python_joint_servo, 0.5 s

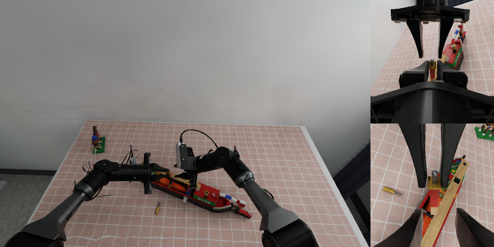R joints 25 101 -88 44 55 -99, 355 8 229, 16 70 -69, 93 13 35, 32. L joints -8 91 -63 -76 56 -54, 342 52 234, 28 -86 -43, -93 -13 -35, 13. Camera -43 -37 890, 70 2 -71, 3 -100 0
right.servo_j([0.443, 1.767, -1.528, 0.765, 0.958, -1.721])
right.gripper.move(0.032)
left.servo_j([-0.147, 1.595, -1.106, -1.318, 0.976, -0.949])
left.gripper.move(0.013)

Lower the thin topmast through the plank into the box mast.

right.servo_j([0.448, 1.767, -1.528, 0.759, 0.958, -1.721])
right.gripper.move(0.030)
left.servo_j([-0.146, 1.604, -1.114, -1.313, 0.981, -0.956])
left.gripper.move(0.000)
